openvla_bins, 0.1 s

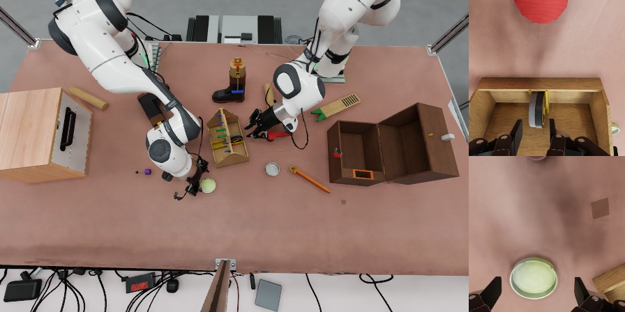R -135 112 909, 22 36 91, 33 -90 28, 88. L 62 -108 917, -63 34 69, 20 94 -28, 35. Camera 936, 0 -32 -95

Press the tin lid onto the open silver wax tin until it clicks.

128 129 130 128 128 128 255 128 128 128 128 128 128 100
